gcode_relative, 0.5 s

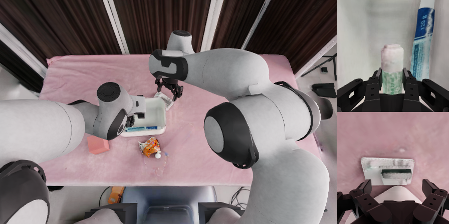R 583 -13 61, -28 21 -94, -60 -80 0, 85. L 465 150 79, 16 1 -99, -99 -6 -16, 31. Camera 146 -40 862, 40 2 -92, -1 -100 -3

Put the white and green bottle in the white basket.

T1 G91 G1 X0.1 Y0.0 Z0.6 A0.0 B0.0 C0.0 S85.0
T2 G91 G1 X3.3 Y0.5 Z-42.8 A0.0 B0.0 C0.0 S4.6
